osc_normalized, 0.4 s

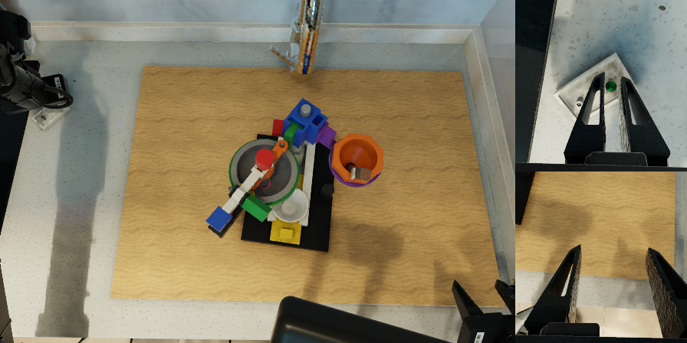R 306 -195 177, 71 22 -67, 30 -95 1, 48. L 474 546 26, 30 17 -94, 50 -87 0, 8. Camera 194 62 706, 34 10 -93, 27 -96 0

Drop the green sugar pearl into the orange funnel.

[0.000, 0.000, 0.000, 0.000, 0.000, 0.000, -0.04, 0.000, 0.004, 0.068, -0.007, -0.002, 0.013, 0.95]
